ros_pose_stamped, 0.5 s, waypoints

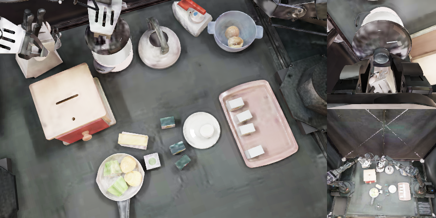R 292 32 155, 11 30 -95, -94 34 -1, 27. L 263 188 182, 13 -42 -90, 64 73 -25, 35. Camera -94 -8 709, 25 -6 -97, -30 -95 -2
right_pose: {position: {x: 0.2918, y: 0.0322, z: 0.1545}, orientation: {x: -0.567, y: 0.808, z: 0.090, w: 0.133}}
right_gripper: {position: 0.0272}
left_pose: {position: {x: 0.2632, y: 0.1883, z: 0.1816}, orientation: {x: 0.321, y: 0.920, z: -0.181, w: 0.132}}
left_gripper: {position: 0.0350}

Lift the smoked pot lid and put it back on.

right_pose: {position: {x: 0.2987, y: 0.0297, z: 0.1788}, orientation: {x: -0.548, y: 0.813, z: 0.119, w: 0.159}}
right_gripper: {position: 0.0163}
left_pose: {position: {x: 0.2610, y: 0.1717, z: 0.1770}, orientation: {x: 0.355, y: 0.910, z: -0.158, w: 0.142}}
left_gripper: {position: 0.0242}
